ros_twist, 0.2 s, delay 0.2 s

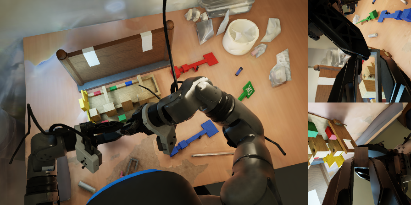R 239 -5 143, 20 68 -71, -56 67 48, 16. L 243 8 135, -11 -95 -29, -39 31 -87, 23. Camera 90 -14 687, 32 -14 -94, -40 -92 0

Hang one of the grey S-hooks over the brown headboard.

right_twist: {linear: {x: -0.003, y: 0.002, z: -0.008}, angular: {x: -0.03, y: 0.01, z: 0.03}}
right_gripper: {position: 0.000}
left_twist: {linear: {x: -0.002, y: -0.002, z: -0.004}, angular: {x: 0.01, y: 0.00, z: -0.01}}
left_gripper: {position: 0.036}
